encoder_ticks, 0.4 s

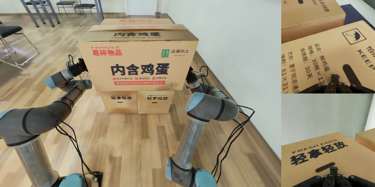R joints 65 -50 77 -281 -51 -63, 657 -327 552, 47 48 75, 85 -1 -52, 0. L joints 95 -60 80 -223 -150 86, 670 311 554, 53 -82 20, -35 1 94, 0. Camera -46 -5 973, 68 -2 -73, -3 -100 0
2783,1479,2924,-1144,1465,1333,0,3128,1364,2956,-492,341,3029,0

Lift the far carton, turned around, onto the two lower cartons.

2793,1494,2905,-1147,1462,1327,0,3127,1376,2947,-499,341,3035,0
